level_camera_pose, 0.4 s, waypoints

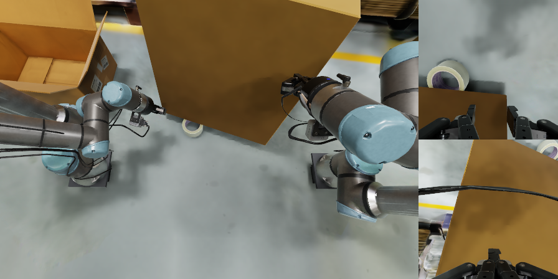R 230 474 332, -1 65 76, -100 1 -2, 0. L -220 883 445, 22 94 28, -94 12 33, 46. Camera 1079, 1 94 33, 100 -1 0
R557619333499565576400501498000 L445721361522594528406512533046

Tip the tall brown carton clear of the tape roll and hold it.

R540617345505553585400501505000 L459735354519589542406504534046
